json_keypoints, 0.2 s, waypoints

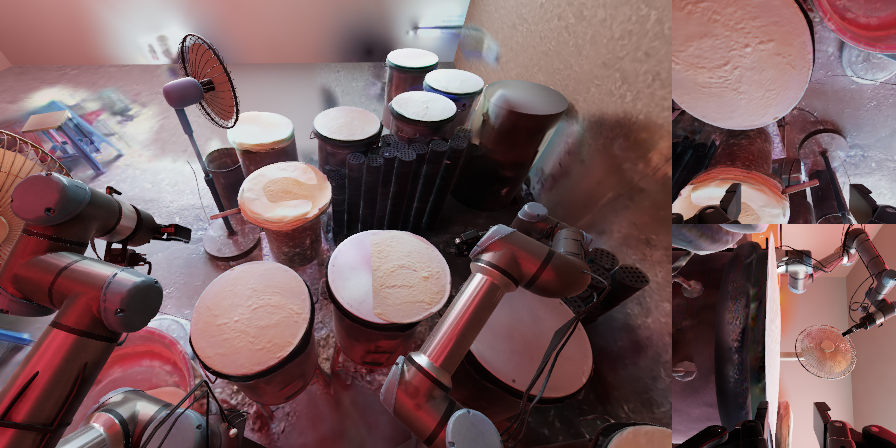R 594 -442 838, -18 98 0, 0 0 100, 39. L 374 375 1163, 48 3 -88, -1 100 2, 87. Camera -60 -31 1703, 67 1 -75, 0 -100 -1
{"right": {"points": [615.1, -559.9, 838.5, 594.1, -441.8, 808.5, 594.0, -441.7, 868.0]}, "left": {"points": [317.2, 371.7, 1268.7, 373.4, 428.6, 1164.4, 375.0, 321.3, 1161.9]}}

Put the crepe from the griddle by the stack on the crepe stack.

{"right": {"points": [612.7, -549.0, 827.9, 591.8, -430.8, 798.4, 591.8, -430.8, 857.7]}}
